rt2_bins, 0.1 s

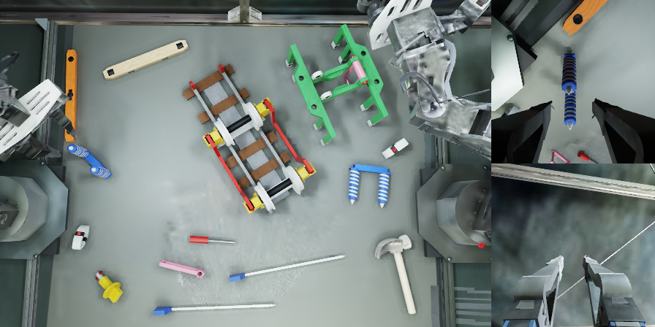R 323 -148 404, 96 28 0, -4 13 99, 25. L 125 339 115, -17 -19 -97, 74 -67 1, 36. Camera -4 0 845, 13 -1 -99, 1 -100 1

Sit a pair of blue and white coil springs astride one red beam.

0 128 128 128 128 128 128 158 128 129 124 128 128 128 115
